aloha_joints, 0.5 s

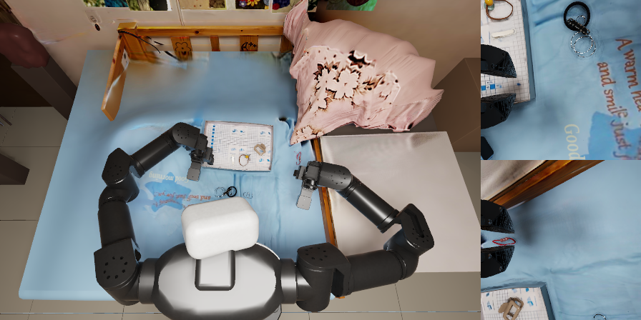R joints -45 -75 57 -117 45 -28 65, 422 -317 200, 34 -3 -94, 26 96 6, 16. L joints -75 26 -86 -66 -46 -54 -59, 509 108 138, 14 0 -99, 21 98 3, 21. Camera -1 -46 1320, 40 -1 -91, 0 -100 1
[-1.317, 0.448, -1.510, -1.153, -0.807, -0.939, -1.037, 0.22, -0.792, -1.311, 0.999, -2.041, 0.784, -0.487, 1.139, 0.18]

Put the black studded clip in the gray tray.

[-1.278, 0.205, -1.557, -1.135, -1.046, -1.215, -0.844, 0.22, -0.792, -1.311, 0.999, -2.041, 0.784, -0.487, 1.139, 0.19]
